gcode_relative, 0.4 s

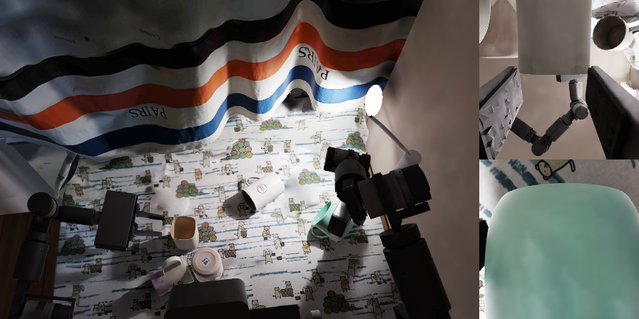R 368 -363 47, -12 2 -99, -77 63 11, 86. L 403 161 109, -17 -96 -21, 99 -17 -1, 41. Camera -46 -44 1233, 49 -3 -87, -11 -99 -2

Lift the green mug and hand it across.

T1 G91 G1 X-1.9 Y0.6 Z-7.4 A-0.3 B0.0 C-0.1 S45.6
T2 G91 G1 X0.0 Y0.0 Z0.0 A0.0 B0.0 C0.0 S40.3
